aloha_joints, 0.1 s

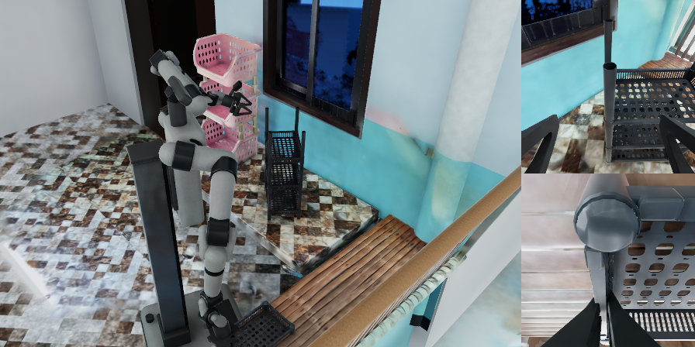R joints 16 76 -64 -81 -40 29 3, -19 -477 35, 12 -32 -94, 94 33 1, 5. L joints -16 119 -48 -115 90 -34 -29, 417 439 499, 88 -33 -34, -36 -93 0, 89. Camera -291 -1429 1482, 31 76 -56, 93 -38 0
[-0.284, 2.084, -0.831, -2.008, 1.577, -0.595, -0.499, 0.99, 0.277, 1.320, -1.125, -1.414, -0.696, 0.498, 0.055, 0.05]

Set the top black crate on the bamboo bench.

[-0.284, 2.084, -0.831, -2.008, 1.577, -0.595, -0.499, 0.99, 0.277, 1.320, -1.125, -1.413, -0.703, 0.496, 0.055, 0.49]
